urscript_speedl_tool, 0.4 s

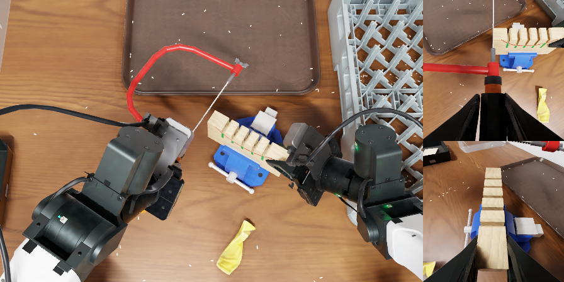R 108 782 250, -75 47 46, 52 -1 86, 27. L -72 707 211, 32 78 54, 85 1 -52, 24. Camera 897, -1 94 34, 100 1 0

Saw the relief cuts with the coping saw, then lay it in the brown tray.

speedl(in_tool([0.000, 0.003, -0.003, -0.01, -0.01, 0.00]), a=5) # right
rq_move(111) # right
speedl(in_tool([0.145, -0.128, 0.176, -0.39, -0.36, 0.43]), a=5) # left
rq_move(255) # left
